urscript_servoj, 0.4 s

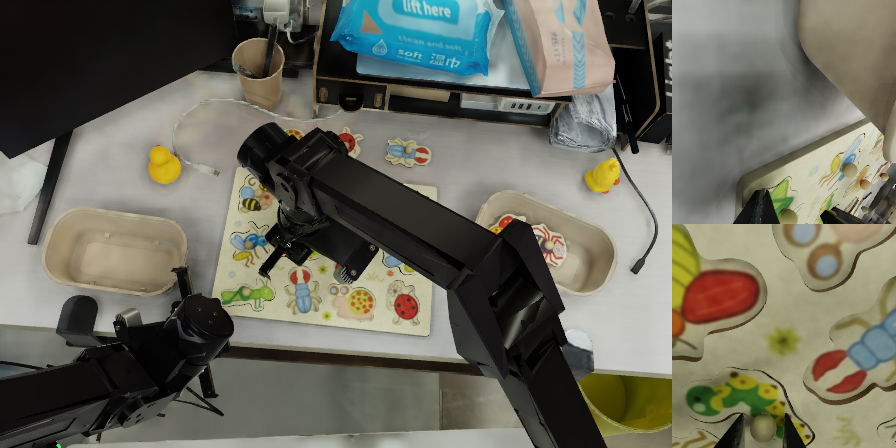R joints 46 133 111 -62 1 170, 332 42 20, 4 7 -100, -83 55 0, 15. L joints -46 75 19 3 -23 -136, 234 147 19, 63 -14 -76, 78 17 61, 0. Camera -3 -2 850, 40 -1 -91, 3 -100 2
servoj([0.8009, 2.3232, 1.9372, -1.0751, 0.0096, 2.9625]) # right
rq_move(210) # right
servoj([-0.8083, 1.3014, 0.3299, 0.0462, -0.3940, -2.3767]) # left
rq_move(255) # left

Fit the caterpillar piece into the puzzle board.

servoj([0.8015, 2.3166, 2.0010, -1.1503, 0.0094, 2.9631]) # right
rq_move(183) # right
servoj([-0.8068, 1.3063, 0.3225, 0.0185, -0.3816, -2.3741]) # left
